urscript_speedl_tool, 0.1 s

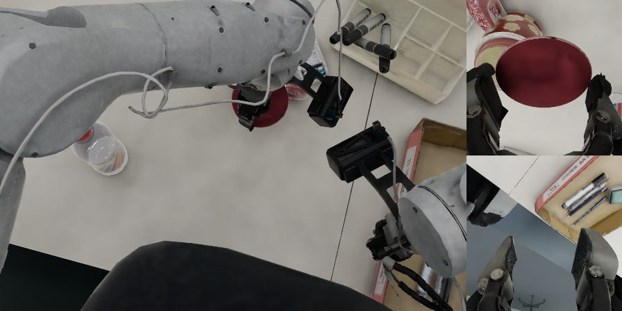R 202 722 45, 1 100 0, 88 0 48, 59. L 42 883 267, 0 100 -1, -45 -1 -89, 84. Camera 1018, 0 98 19, 100 0 0

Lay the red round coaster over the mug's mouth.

speedl(in_tool([0.000, 0.000, 0.000, 0.00, 0.00, 0.00]), a=5) # right
rq_move(128) # right
speedl(in_tool([-0.024, -0.059, 0.004, 0.00, 0.00, 0.00]), a=5) # left
rq_move(101) # left
